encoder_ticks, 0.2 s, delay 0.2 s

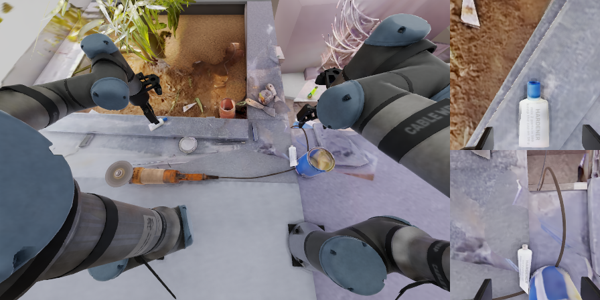R joints -72 -82 -119 -72 91 19, 413 -305 168, -6 0 -100, -2 -100 0, 88. L joints -69 -98 -116 -56 90 78, 496 352 97, 0 0 -100, -84 -54 0, 87. Camera 116 4 648, 37 3 -93, 3 -100 -2
1232,1111,694,1229,3087,2263,88,1260,938,723,1409,3075,2936,87

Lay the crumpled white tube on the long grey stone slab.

1230,987,666,1256,3133,2277,88,1260,938,723,1409,3075,2936,87
